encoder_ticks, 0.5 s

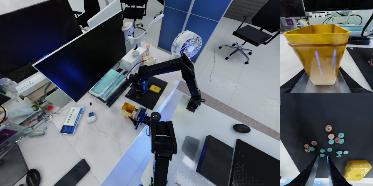R joints 22 121 95 -63 0 19, 369 -150 17, -4 -1 -100, 6 -100 1, 22. L joints -59 127 43 72 -64 -11, 342 41 38, 98 11 -15, 11 -99 0, 58. Camera 153 222 735, 29 -44 -85, -83 -55 0
2296,3424,3125,1328,2042,2269,22,1382,3494,2542,2863,1321,1918,58

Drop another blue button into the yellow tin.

2298,3425,3114,1349,2043,2269,1,1384,3501,2540,2861,1333,1923,18
